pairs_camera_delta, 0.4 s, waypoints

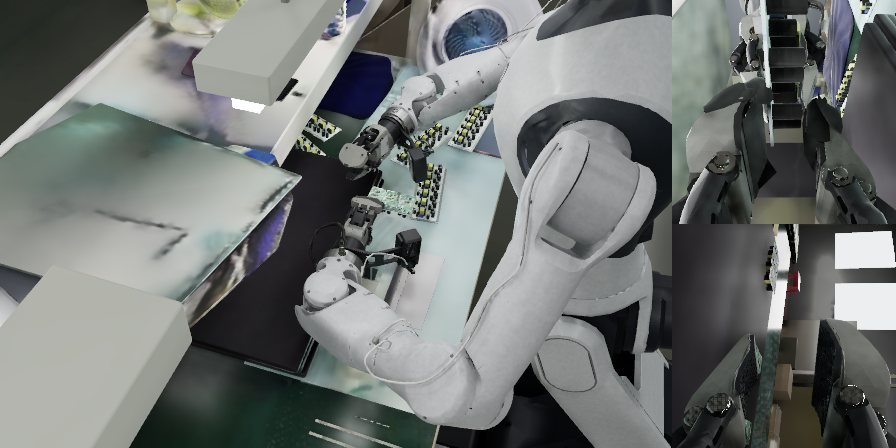R 28 -108 1334, -62 64 -46, -14 -66 -74, 30. L 64 -33 1261, 34 -67 66, 1 70 71, 16. Camera 1044, 0 -70 -72

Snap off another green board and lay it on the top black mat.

R: position x=+44 y=+18 z=-21 rotation rx=-2.1 ry=-10.5 rz=-4.6 grip=+1 | L: position x=-11 y=-3 z=+2 rotation rx=-0.4 ry=-0.4 rz=-0.2 grip=-16
